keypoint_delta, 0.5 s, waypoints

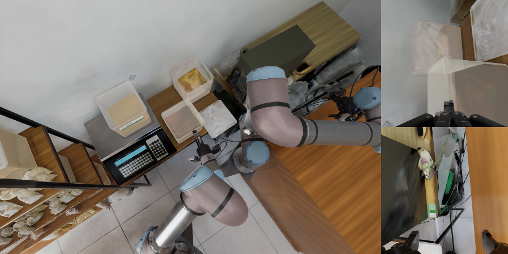R 655 890 372, -27 91 31, 41 40 -82, 88. L 25 1108 306, -35 34 87, 13 94 -31, 0. Camera 1268, 0 96 29, 100 0 0

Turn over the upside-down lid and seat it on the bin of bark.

R500500500 L496502505499500499499500499
